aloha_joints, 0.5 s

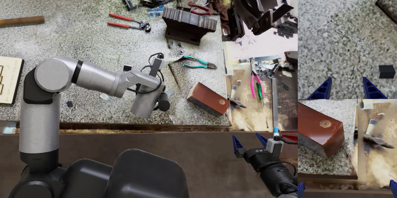R joints 38 -65 -57 -123 -107 57 -113, 341 -409 116, 75 33 -57, 37 -93 -4, 103. L joints 70 176 93 -105 70 74 -3, 459 17 47, 56 -2 -83, -3 -100 0, 41. Camera 137 47 862, 28 -5 -96, 29 -95 14
[1.223, 3.069, 1.622, -1.838, 1.224, 1.298, -0.050, 0.39, 0.661, -1.128, -0.988, -2.154, -1.862, 0.988, -1.969, 1.00]

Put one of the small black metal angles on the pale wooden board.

[1.248, 3.042, 1.616, -1.972, 1.075, 1.217, -0.100, 0.35, 0.661, -1.128, -0.988, -2.154, -1.862, 0.988, -1.969, 1.00]
